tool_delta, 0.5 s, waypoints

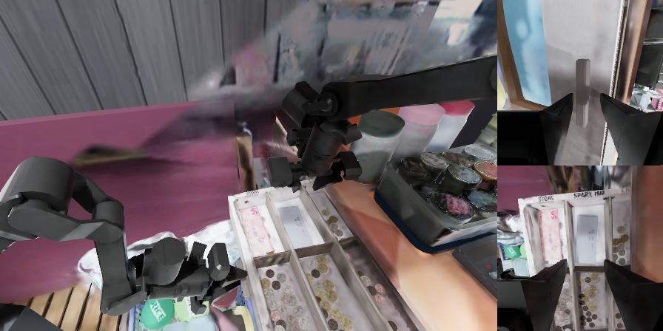R 128 388 386, -6 98 21, 99 3 16, 46. L -21 544 253, 89 39 24, 38 -92 10, 33. Camera 454, 0 64 77, 100 0 0

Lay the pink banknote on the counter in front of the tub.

R500498502501499500499 L500504487503500500512
